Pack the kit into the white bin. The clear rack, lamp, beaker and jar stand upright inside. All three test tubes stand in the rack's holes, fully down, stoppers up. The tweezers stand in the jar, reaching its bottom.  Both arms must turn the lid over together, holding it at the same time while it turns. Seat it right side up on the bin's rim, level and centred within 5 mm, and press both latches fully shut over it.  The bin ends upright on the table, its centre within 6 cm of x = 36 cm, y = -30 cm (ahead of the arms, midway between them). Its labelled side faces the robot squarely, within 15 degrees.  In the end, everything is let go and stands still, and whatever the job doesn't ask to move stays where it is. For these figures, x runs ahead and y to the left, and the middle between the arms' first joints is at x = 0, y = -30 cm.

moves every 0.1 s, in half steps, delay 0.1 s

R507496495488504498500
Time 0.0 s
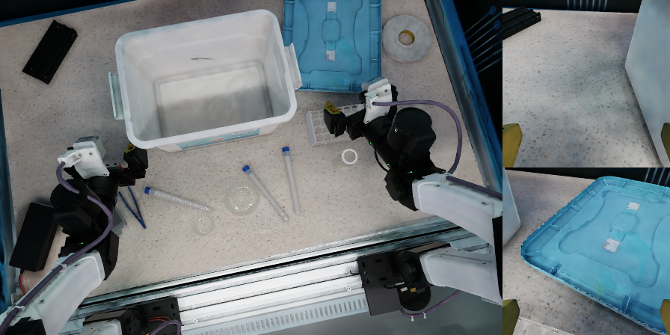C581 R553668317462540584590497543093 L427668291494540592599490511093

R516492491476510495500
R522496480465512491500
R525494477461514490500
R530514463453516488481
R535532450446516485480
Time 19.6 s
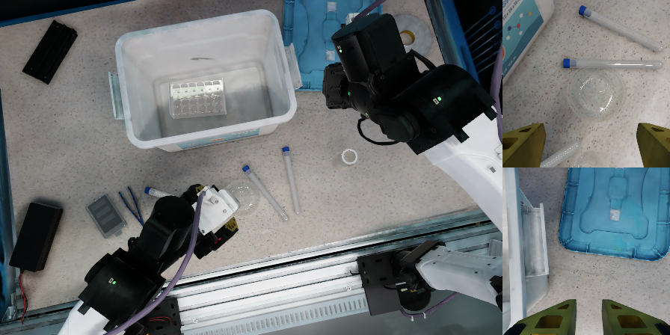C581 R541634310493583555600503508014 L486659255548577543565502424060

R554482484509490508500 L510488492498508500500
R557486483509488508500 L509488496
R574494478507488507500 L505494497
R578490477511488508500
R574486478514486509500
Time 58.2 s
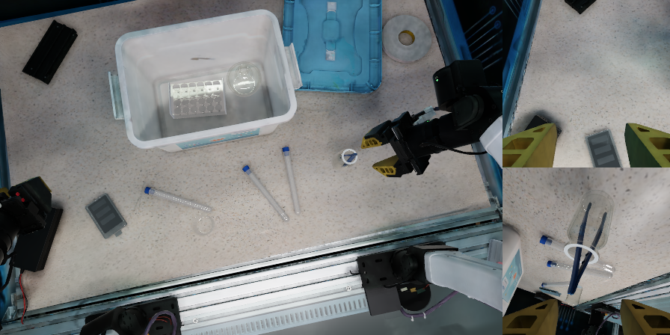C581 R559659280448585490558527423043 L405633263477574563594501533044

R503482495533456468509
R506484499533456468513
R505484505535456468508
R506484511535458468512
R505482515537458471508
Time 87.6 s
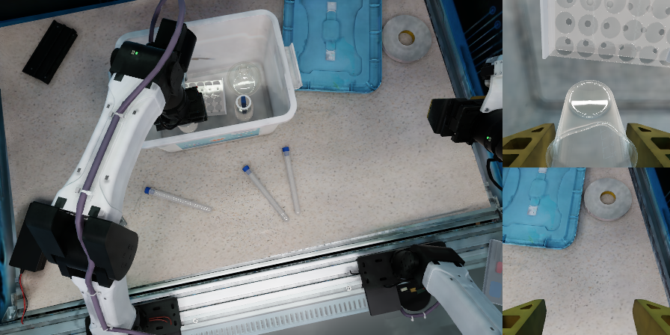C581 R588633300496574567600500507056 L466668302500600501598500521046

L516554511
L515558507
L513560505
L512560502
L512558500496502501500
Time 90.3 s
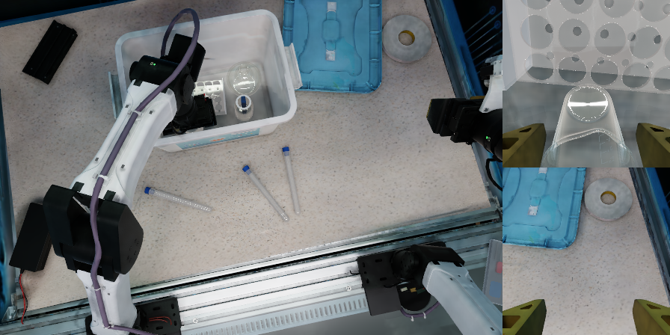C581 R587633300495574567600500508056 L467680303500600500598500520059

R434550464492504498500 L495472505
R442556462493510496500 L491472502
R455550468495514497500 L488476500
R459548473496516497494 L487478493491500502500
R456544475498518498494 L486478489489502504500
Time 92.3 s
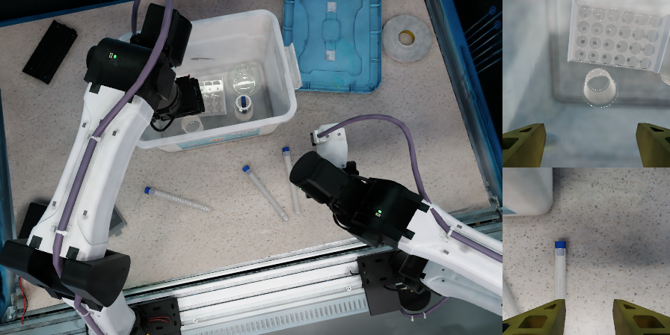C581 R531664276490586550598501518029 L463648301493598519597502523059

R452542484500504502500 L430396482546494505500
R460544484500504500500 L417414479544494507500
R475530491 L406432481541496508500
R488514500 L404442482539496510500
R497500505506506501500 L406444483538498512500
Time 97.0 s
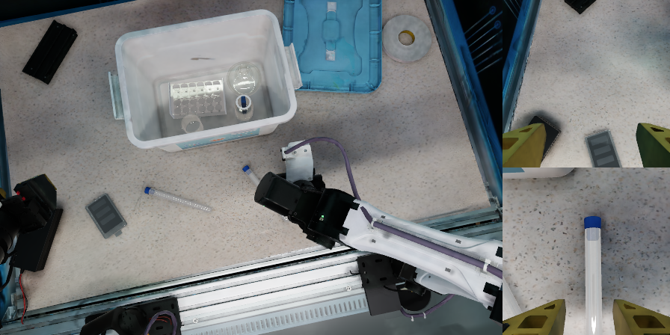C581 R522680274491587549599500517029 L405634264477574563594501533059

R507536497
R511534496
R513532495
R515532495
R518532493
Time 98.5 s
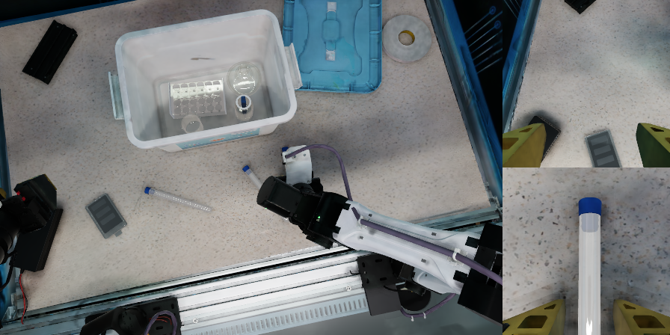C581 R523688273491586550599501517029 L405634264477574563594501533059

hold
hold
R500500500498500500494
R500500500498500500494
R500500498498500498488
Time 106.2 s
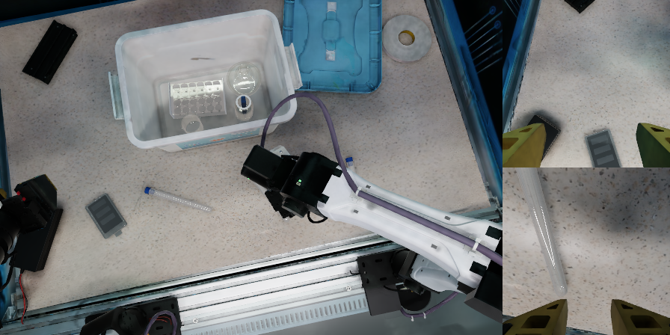C581 R521673261504600498585498553026 L405634264478574563594501533059

R486492477479490483500
R493492482482490486500
R492494488484490489500
R494496491486490489500
R496496489488492489500
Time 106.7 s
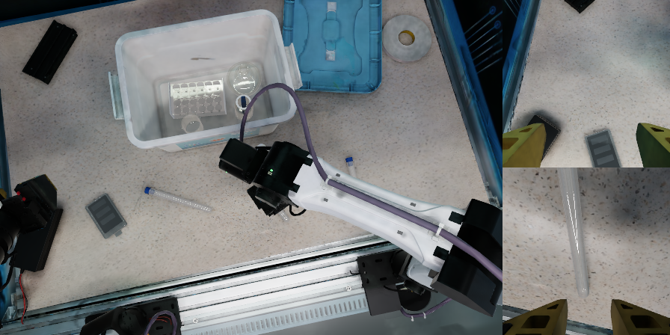C581 R514672261505600492582500558026 L405634264478574563594501533059

R498496489488492489500
R498498489488494489500
R498498491488494489500
R500500490490494490500
R507500487490496490500
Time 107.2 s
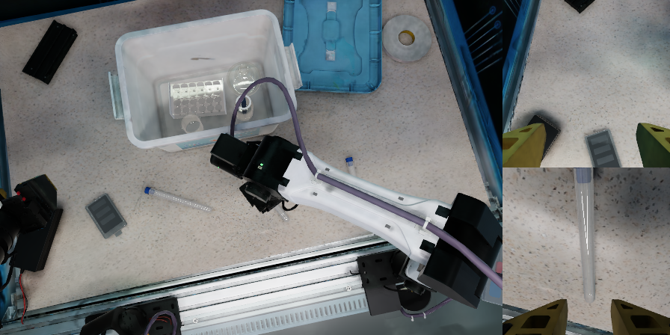C581 R510672262505599491580501560026 L405634264478574563594501533059

R511498486490496488500
R511500486490498488500
R511500486490498488500
R513500484490498488500
R513500484490498488500
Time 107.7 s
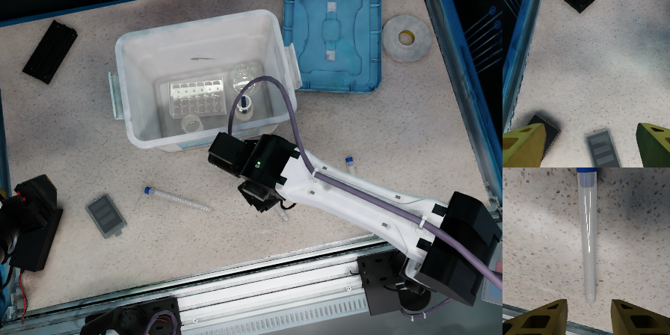C581 R510672262505599491579501561026 L405634264478574563594501533059

R513500486492498490500
R511500488493498493500
R508498489495498495500
R503498495
hold
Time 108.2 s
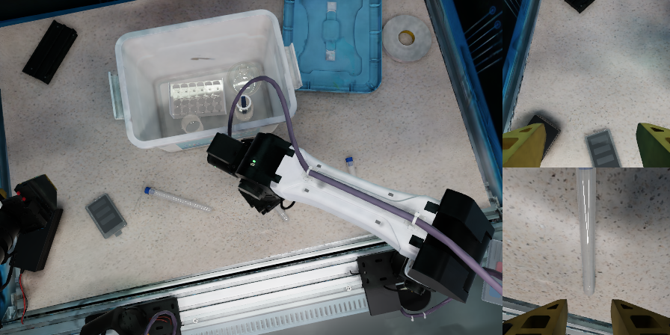C581 R511672261510599487579500562026 L405634264478574563594501533059

hold
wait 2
R500526500
R500546500
R500548500
R500556498
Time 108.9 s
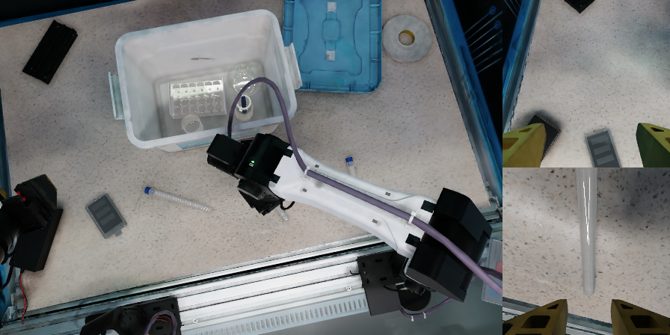C581 R512675260512598486579500562026 L405634264478574563594501533059

R498554502
R496554501
R496544501
R493538503503498505500
R493534503503498505500
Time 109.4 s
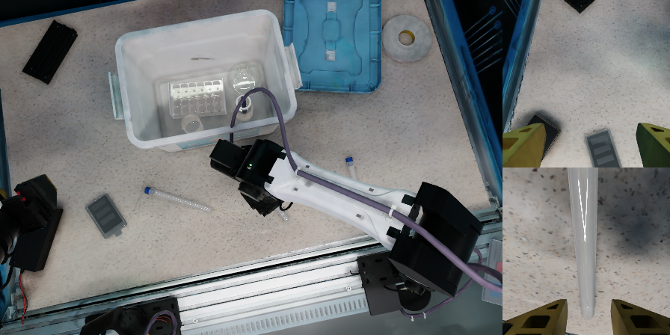C581 R512681260512598485579500562026 L405634264478574563594501533059

R496534501503498505500
R498534500
R500534500
R502532500
R504532499
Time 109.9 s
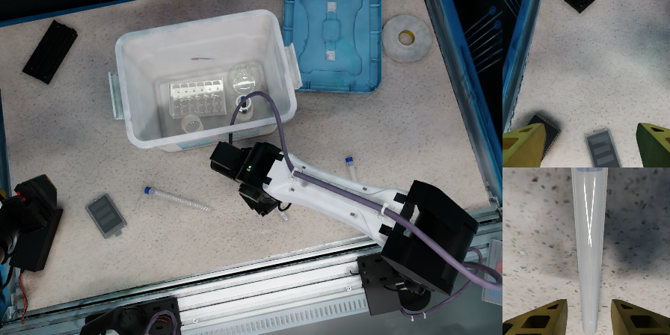C581 R511685260511598486578500562026 L405634264478574563594501533060

R504526499
R502520500
R500518500
R502516500
R502516500
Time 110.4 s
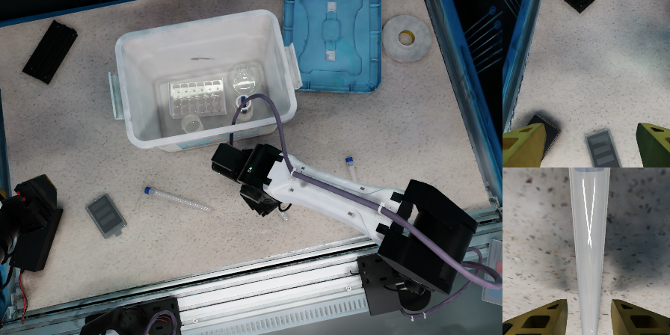C581 R512686260510599486578500562026 L405634264478574563594501533059

R502516498
R502514500
R500508500
R500504502
hold
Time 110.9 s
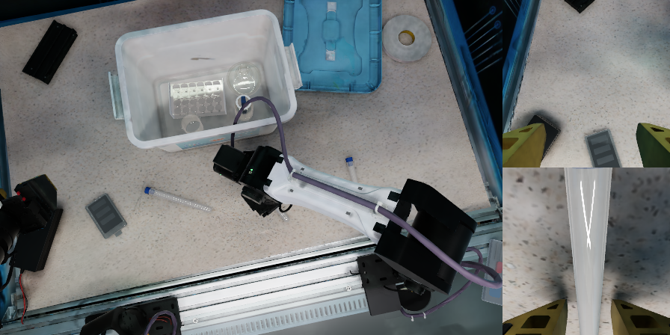C581 R512688260510599487578501562026 L405634264478574563594501533059

hold
hold
hold
R502498500500500498494
R502498500500500498494
R500498500500500498488
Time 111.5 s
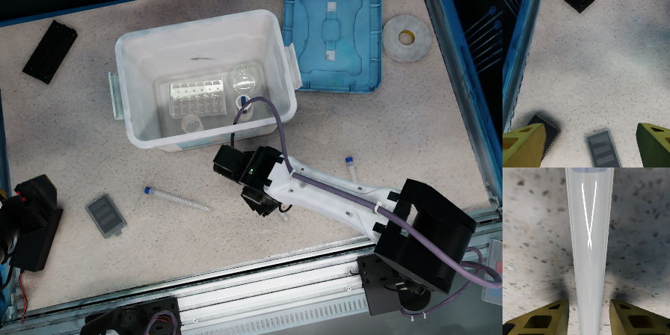C581 R512688260510599487578501562021 L405634264478574563594501533060

R500498498500500498488
R500498498500500498491
R500498498500500498492
R500498500500500500495
R502498500500502500495
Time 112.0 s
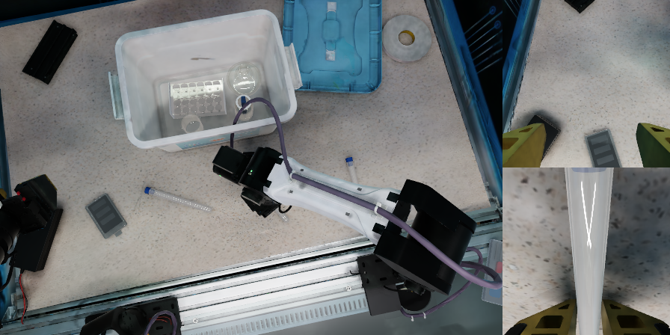C581 R512688259510599487578501563013 L405634264478574563594501533060

R502476502500502500504
R502454502
R526434503500510502500
R545418507502518509500
R571426510504520511500
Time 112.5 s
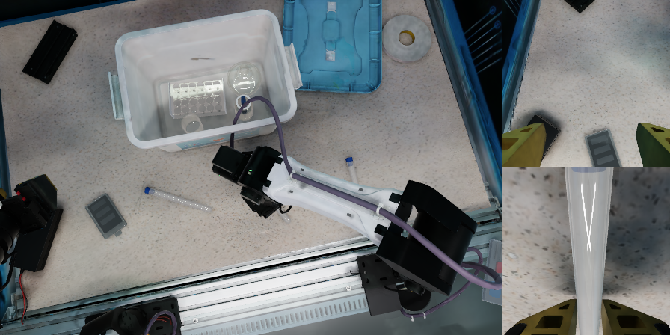C581 R513686259511598486578500563013 L405634264478574563594501533060

R591440514502522509500
R589464514501520504500
R586482509500516502500
R587488505500514502500
R582486507501512504500
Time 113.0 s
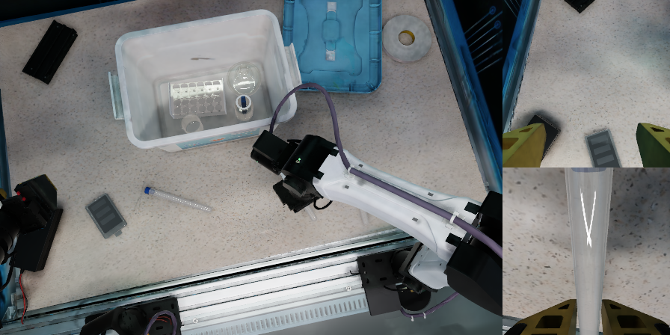C581 R529679261509599485586500552014 L405634264478574563594501533060

R581484512503512505500
R580484516503512507500
R587488516503512505500
R563488511503506505500
R563488511505504505500
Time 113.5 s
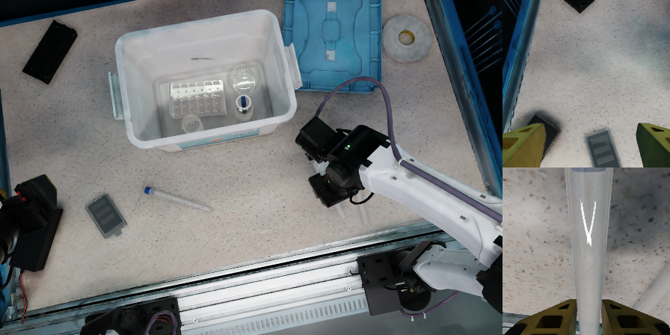C581 R548679263507598482591501541014 L405634264478574563594501533060

R571490514505506503500
R591492516506510501500
R569490514506506501500
R567494510506504501500
R575498505506504501500
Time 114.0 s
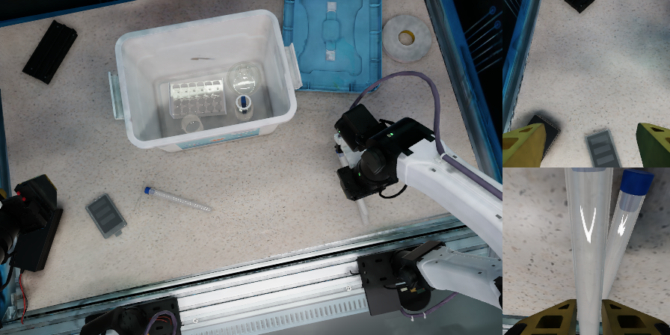C581 R559679265505598481594502534014 L405634264478574563594501533060

R575500503506508499500
R573504505510510500500
R562508506512510500500
R552510506512510502500
R533516519516506503500
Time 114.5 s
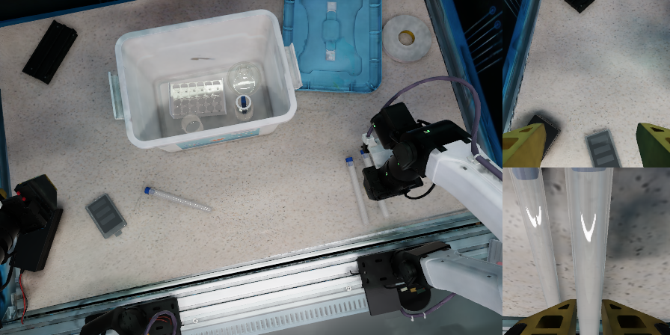C581 R574681264504598479597502524014 L405634264478574563594501533060

R517520528518502504500
R510524531520502504500
R509518526516502501500
R509516516512502500500
R508516510508502500500
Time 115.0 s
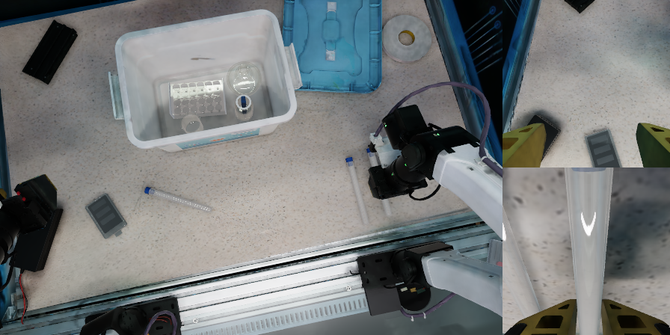C581 R575684266502599484597502522014 L405634264478574563594501533060

R510518502504502499500
R511518498502502498500
R511518498500500498500
R510516500
R507512504
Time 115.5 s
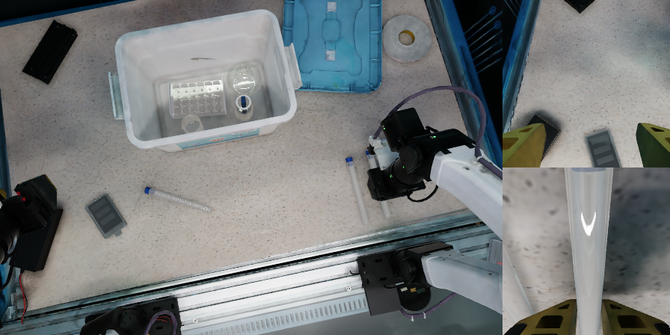C581 R576687265502598482597502522014 L405634264478574563594501533060

R507508506
R507506506
R507506506
R507506504
R507502506
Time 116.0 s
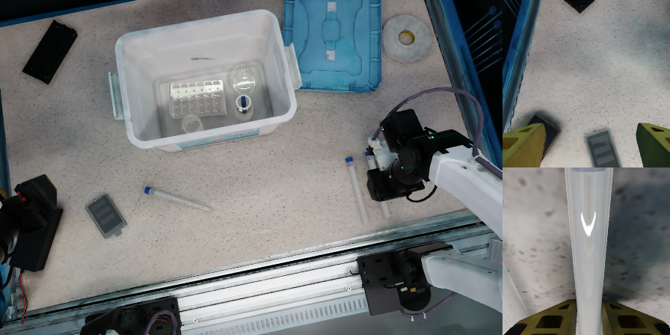C581 R576688265502598482597502523014 L405634264478574563594501533060

R507502504
R506502501
R504500499
R504500499
hold
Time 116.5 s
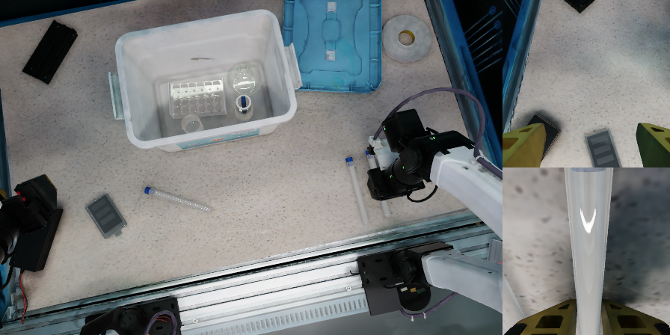C581 R576688265502599483597502523014 L405634264478574563594501533060

hold
hold
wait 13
R498500500500502500514
R498500500500502500514
R498498502500502502510
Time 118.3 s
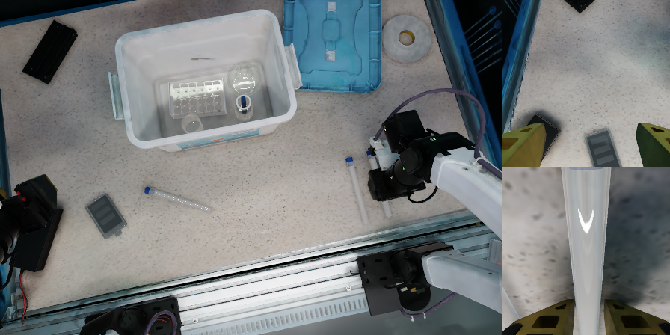C581 R577689265503599484597501523022 L405634264478574563594501533060

R495496503
R495498503
R495498503
R495488503 L525516497493490493500
R496478501 L552532496487480485500
R496476501 L555536493485478483500
R494464499 L556548485481468482500
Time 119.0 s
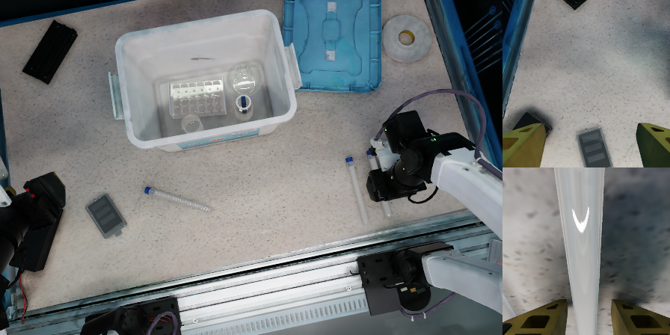C581 R577688265503599483598500522027 L411635265479576562594498534060

R494456501500500502500 L551558478475458481500
R494460501 L539552479478464485500
R494452501 L538558475475460485496
R494446499502498502500 L539562469471456484500
R493448503 L538556473472464486500
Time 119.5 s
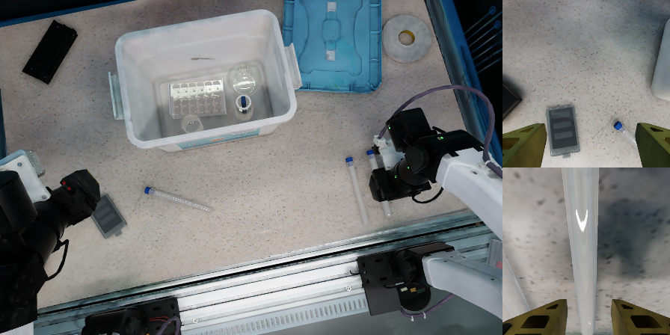C581 R577684265503599484598500522027 L422641264480584551587491549057

R496440509513500505500 L548554475474464487490
R499434514523502507500 L551548480478462485494
R501436515525502505500 L552542484480466488495
R504430529531504506500 L554544486480464486490
R508428540531504506500 L556542487480462486494
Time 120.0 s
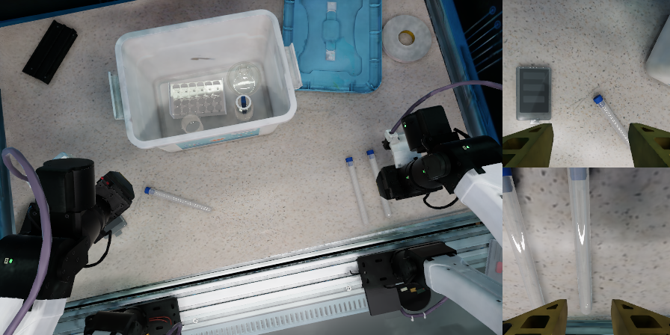C581 R578674267501600496598500520027 L435651262483592536577489563046

R510434541528504504500 L551534488482466488495
R510432551532502504500 L556532487482466486489
R511430557536500503500 L562530486480464486494
R512430560536498503500 L564530484479468483496
R511424567542498504500 L573534480475468483495
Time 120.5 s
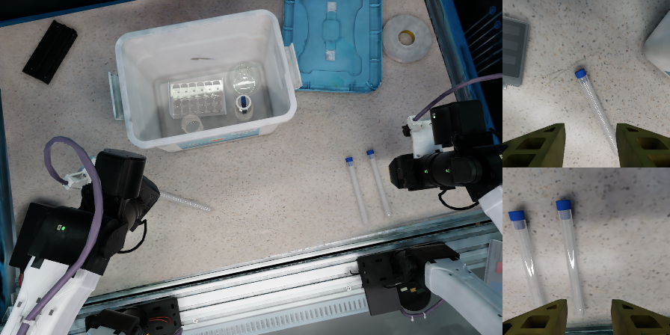C581 R581664275498599515599500513027 L448659262488596524563489577033

R512418574546498505500 L576536477473466480495
R508422571546496505500 L572534476475468483500
R506412579552496506500 L568536475473468482500
R505404585554496505500 L566538477473466482500
R502408582552496506500 L557534479475470485500
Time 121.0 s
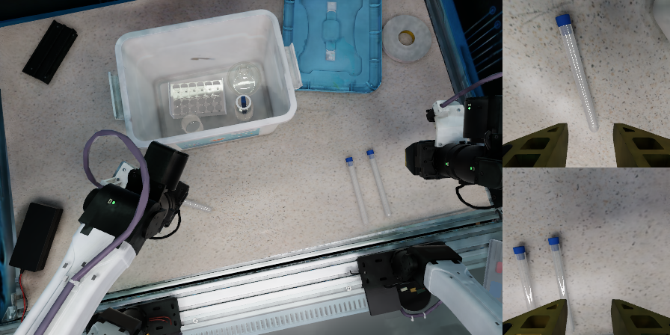C581 R585656282499595531600498509027 L460665260495599513549491587028

R499406584552494506500 L540532482478472489500
R499410577550492506500 L527526489483474492500
R497410573550492506500 L518522493487476495500
R494412568548492506500 L515520497489480496500
R492420560542492504500 L513516497490486498500
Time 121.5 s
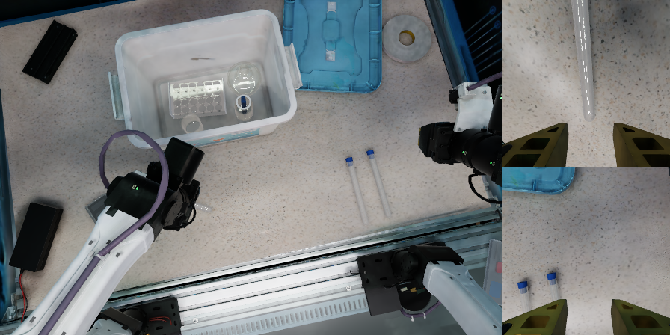C581 R587647291498588548600499506027 L466671258500600503534497594028

R495422554538492504500 L511512496492492498500
R496424548536494503500 L507508495492496500500
R499426547534494503500 L507506495492498500500
R497428544532494502500 L505508495492498500500
R498428542532494502500 L505506495494498501500
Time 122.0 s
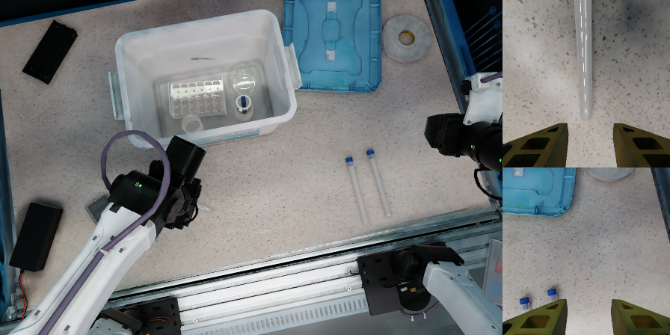C581 R588643294498584555600500504027 L467672259501600502530497595028

R498428540533494500500 L503504495494500501500
R496430540533494500500 L501502494
R494432538531492500500 L501500494
R493434535530492502500 L500502492
R493438533528492502500 L498500491
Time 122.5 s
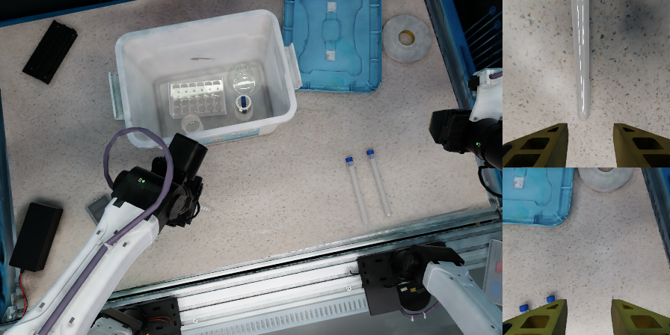C581 R589641296498582558600500503027 L467672259501600501529498596028

R491440533526492501500 L498500491
R490440531527490499500 L497500493
R490440531527490499500 L497500495
R492448527523492498500
R494466519516494499500
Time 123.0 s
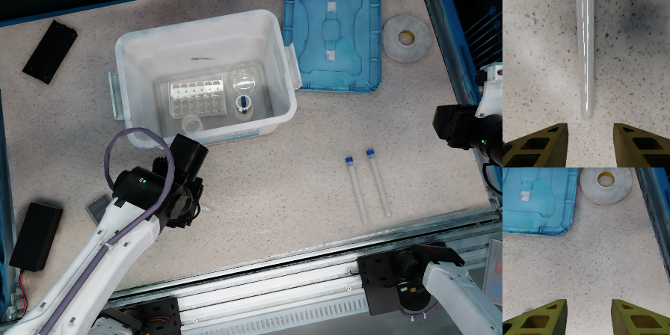C581 R589636298497577563600500504027 L467672258501600500529500596028

R496486511508496500500
R497498504
hold
R500504498
R500504498
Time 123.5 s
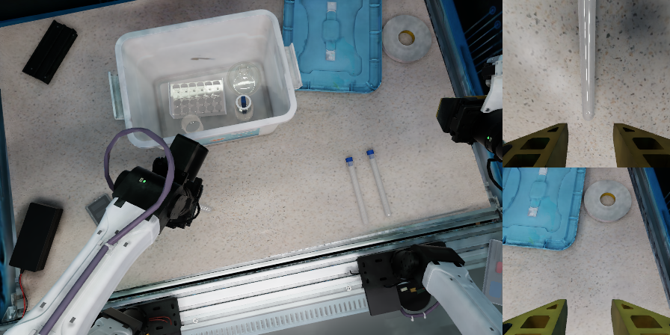C581 R589633300496574568600500507027 L467672258501600500529500596028

R500504498
R500504498
R500504498
R500504498
R500504498
R500504498
R500504498 L502522498
R500504498 L502542498
R500504498 L504560499
R500504498 L506566501
R500504498 L509554506
R500504498 L512544513509500498500
R500504498 L512538513509500498500
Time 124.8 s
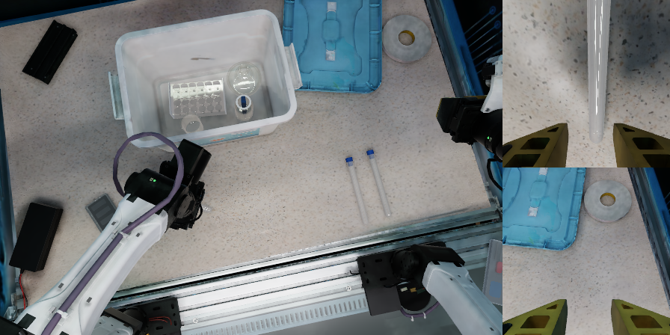C581 R589633300496574568600500507027 L467681257500600497530503595028

R500504498 L510534510507500497500
L505532505
L504530503
L504528501
L504530501
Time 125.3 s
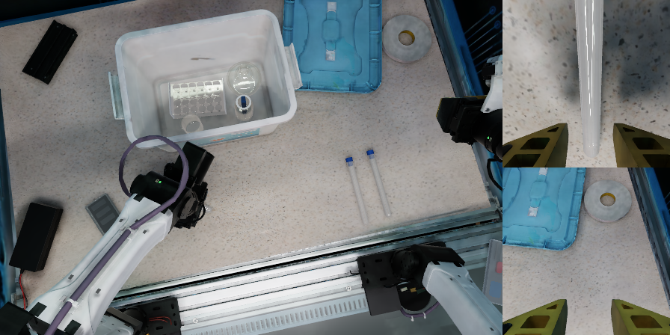C581 R589633300496574568600500507027 L467685257500600498530502595028

L504530501
L504526501
L504520501
L504514503
L504512501
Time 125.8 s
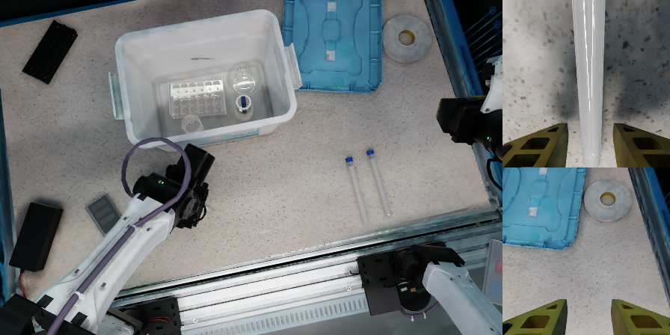C581 R589633300496574568600500507027 L468687257500600499531501595028

L502514500
L502510500
L500508500
L502502502
hold
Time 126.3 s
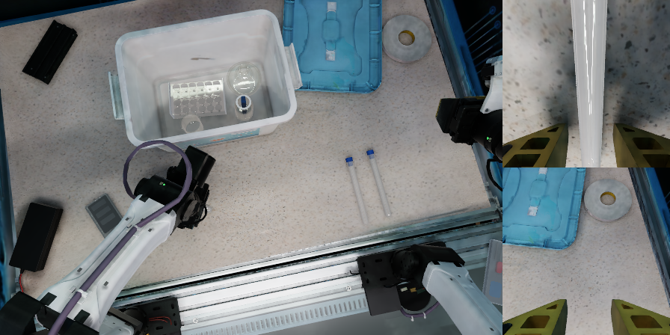C581 R588633300495574567600500507027 L468689257501600500530500595028

hold
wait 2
L498500500500500502494
L498500500500500502494
L498500500500500502488
L498500500500500500488
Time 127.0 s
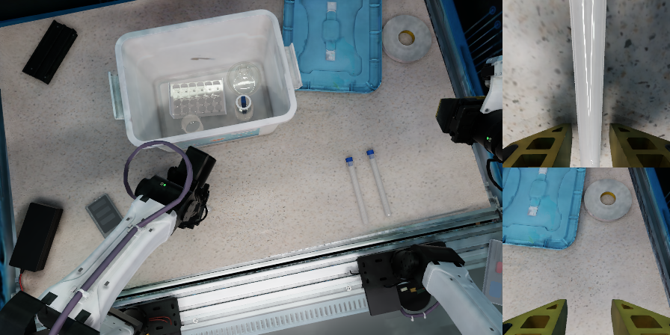C581 R588633300495574567600500507027 L468689257501600500530500595021

L498498500500500500490
L498498500500500500492
L498498500500500500493
L498498500500500500495
L498498500500500500504
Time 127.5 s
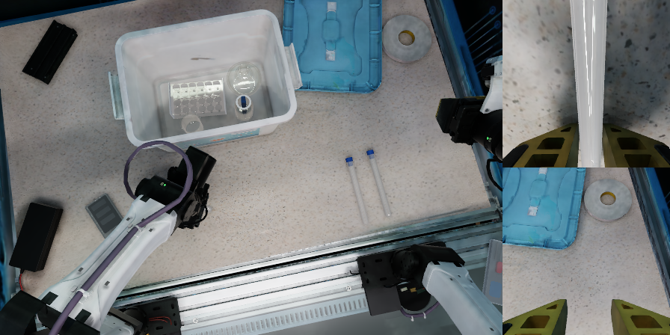C581 R588633300495574567600500507027 L468689257501600500530500595013

L498478500
L498458500
L496442497500510500500
L495428497502520500500
L486436489504534499500
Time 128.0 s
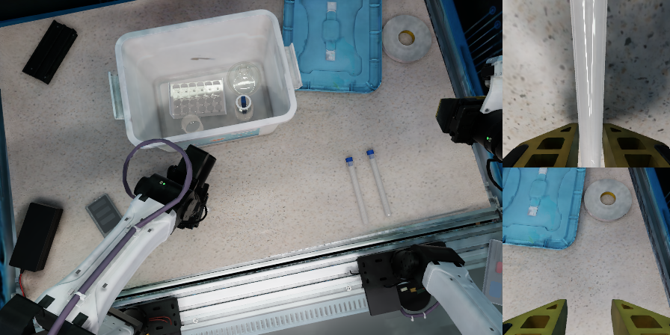C581 R588633300495574567600500507027 L468686257501600499531501595013

L475450481504544499500
L460468465502550500500
L445484450500554502500
L437494438497556504500
L439496439497558504500
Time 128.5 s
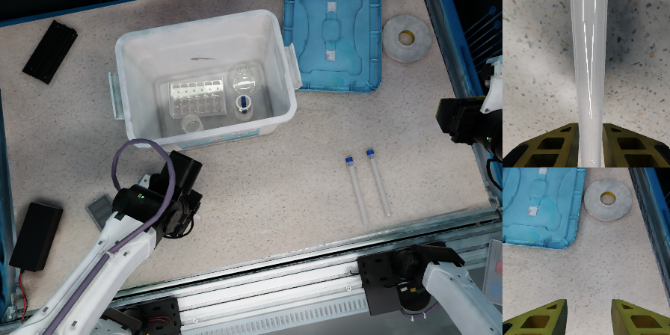C581 R588633300495574567600500507027 L462680252502600501556498583013

L446496444500560502500
L447496448500560502500
L446494446500560502500
L444494446500560502500
L448498445498558502500
